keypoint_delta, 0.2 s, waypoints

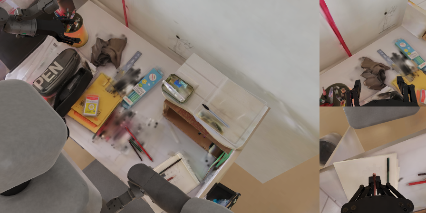R -31 1179 154, 4 100 6, -54 -3 84, 5. L -297 980 668, 76 59 28, 33 1 -94, 72. Camera 1218, 0 93 37, 100 0 0

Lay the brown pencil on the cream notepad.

R502519490499500500503501491
